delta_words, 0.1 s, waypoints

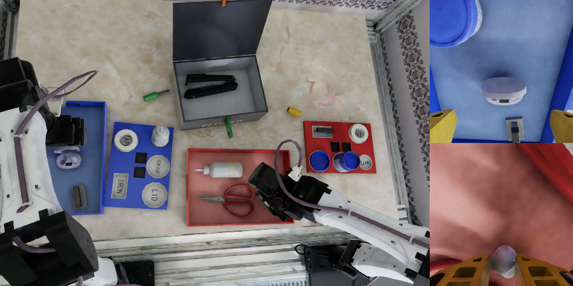R 304 832 36, 4 100 4, 69 0 -72, 18. L -223 749 164, -1 100 0, 100 1 9, 72. Camera 860, 18 96 22, 98 -19 0

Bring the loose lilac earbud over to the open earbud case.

R down 7 away 3 tipaway 0 close 6 L right 0 tipaway 0 close 1
